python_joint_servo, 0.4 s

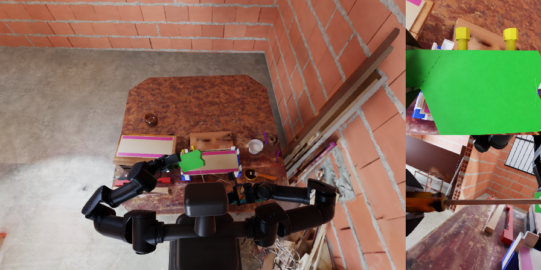R joints -56 -77 99 -139 -107 21 11, 171 -38 149, -9 93 -35, 40 -29 -87, 25. L joints -23 57 -29 -149 11 75 -44, 391 154 188, 43 -45 -79, -90 -28 -33, 40. Camera -90 4 1328, 49 -1 -87, -4 -100 -1
right.servo_j([-0.970, -1.338, 1.725, -2.419, -1.864, 0.363, 0.196])
right.gripper.move(0.025)
left.servo_j([-0.405, 0.994, -0.511, -2.600, 0.194, 1.303, -0.770])
left.gripper.move(0.040)

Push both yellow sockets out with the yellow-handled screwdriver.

right.servo_j([-0.949, -1.361, 1.741, -2.436, -1.832, 0.349, 0.206])
right.gripper.move(0.000)
left.gripper.move(0.000)
